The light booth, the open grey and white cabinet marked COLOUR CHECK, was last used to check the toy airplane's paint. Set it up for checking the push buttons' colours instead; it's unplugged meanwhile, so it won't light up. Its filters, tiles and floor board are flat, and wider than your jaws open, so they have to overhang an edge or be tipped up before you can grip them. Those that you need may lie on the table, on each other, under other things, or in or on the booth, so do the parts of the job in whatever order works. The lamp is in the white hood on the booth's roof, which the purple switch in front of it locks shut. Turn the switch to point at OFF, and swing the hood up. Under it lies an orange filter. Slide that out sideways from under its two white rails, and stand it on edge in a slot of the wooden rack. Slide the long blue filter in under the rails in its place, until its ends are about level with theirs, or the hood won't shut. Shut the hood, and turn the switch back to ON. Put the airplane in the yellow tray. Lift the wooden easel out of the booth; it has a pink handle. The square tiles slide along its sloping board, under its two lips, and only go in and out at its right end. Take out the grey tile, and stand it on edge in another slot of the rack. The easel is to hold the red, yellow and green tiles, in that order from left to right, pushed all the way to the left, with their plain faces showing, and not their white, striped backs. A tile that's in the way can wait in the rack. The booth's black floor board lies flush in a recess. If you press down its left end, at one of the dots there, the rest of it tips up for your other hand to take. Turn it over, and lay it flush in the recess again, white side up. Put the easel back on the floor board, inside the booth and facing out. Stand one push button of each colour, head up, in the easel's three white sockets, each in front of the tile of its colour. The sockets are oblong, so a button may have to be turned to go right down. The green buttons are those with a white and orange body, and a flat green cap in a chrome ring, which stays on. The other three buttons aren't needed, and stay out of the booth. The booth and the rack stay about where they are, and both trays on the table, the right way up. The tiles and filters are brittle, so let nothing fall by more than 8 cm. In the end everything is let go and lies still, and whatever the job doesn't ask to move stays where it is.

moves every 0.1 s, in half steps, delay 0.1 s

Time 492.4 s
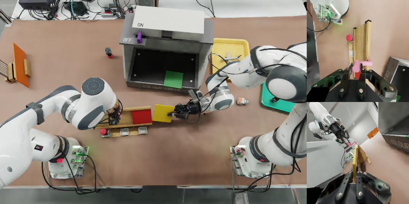C570 R516738318403515479492561579007e604611316 L452715310501600500491500600026e374605227

R484506501 L502520500
R482506500 L502520500
R482508500 L502520500
R482508500 L502520500
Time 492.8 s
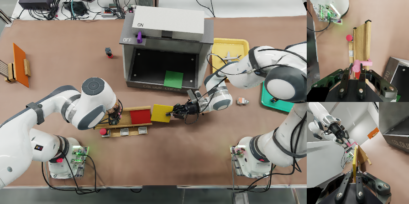C570 R513738318403514479492561579007e603612316 L452715310501600500491500600026e374605227

R488510501 L502520500
R492510501 L502520500
R496512498 L502520500
R499516494 L502520500
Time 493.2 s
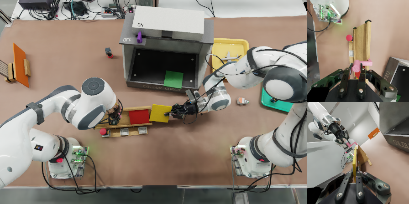C570 R512738318403513479491561579007e602613316 L452715310501600500491500600026e374605227

R499518490 L502520500
R501520488 L502520500
R501522486 L502520500
R501520486 L502520500
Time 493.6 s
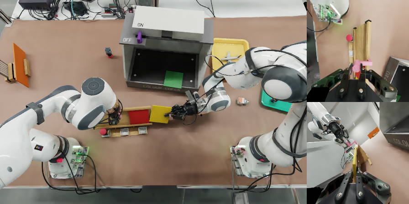C570 R512740316403514479492561578007e601614317 L452715310501600500491500600026e374605227

R501516490 L502520500
R501510492 L502520500
R502506496 L502520500
R500504498 L502520500
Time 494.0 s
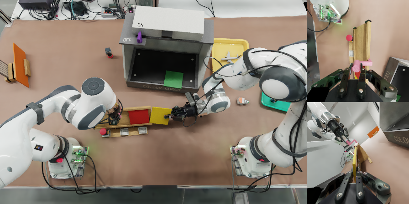C570 R512741315403514479492562578007e601614317 L452715310501600500491500600026e374605227

L502520500
L502520500
L502520500
L502520500
L502520500
L502520500
L502520500
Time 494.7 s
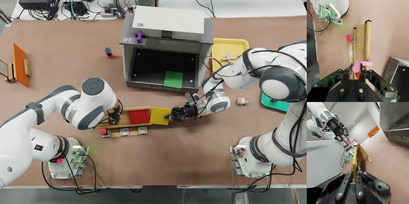C570 R512742315403515479492562578007e601614317 L452715310501600500491500600026e374605227

L502520500
L502520500
R500500500 L502520500
R500500498500498496493 L502520500
R496498500501494492493 L502520500
R494494503501492488493 L502520500
R491490505501488484493 L502520500
R491488505500486482493 L502520500
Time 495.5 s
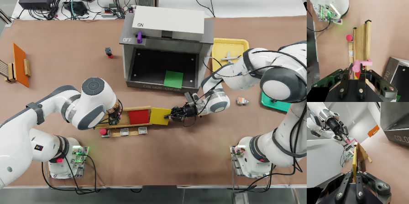C570 R511741315405519476492561579007e601612315 L452715310501600500491500600026e374605227

R491486507500486480493 L502520500
R491488507500486480493 L502520500
R493488507500486482493 L502520500
R493488507500486482493 L502520500
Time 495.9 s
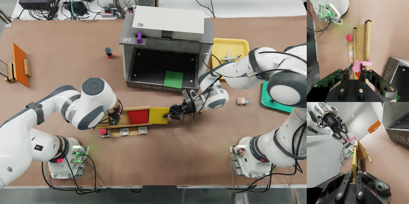C570 R510740316407526472493560579007e602610311 L452715310501600500491500600026e374605227

R491490507497486484493 L502520500
R490490505497488484493 L502520500
R486492505497490486493 L502520500
R486492503499490488493 L502520500
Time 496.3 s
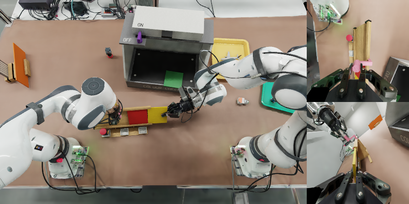C570 R507739317411532467493561579007e603608309 L452715310501600500491500600026e374605227

R490494503499492490493 L502520500
R492494503499492490493 L502520500
R492494503497492490493 L502520500
R494496503497492490493 L502520500
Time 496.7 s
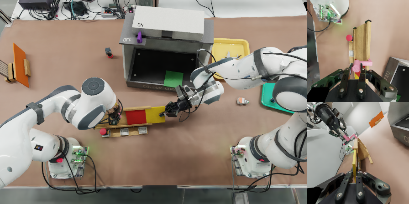C570 R505738317413535465492560579007e602607308 L452715310501600500491500600026e374605227

R498496502499494492493 L502520500
R502498502499496494493 L502520500
R506498503499496494493 L502520500
R508498503499496494493 L502520500
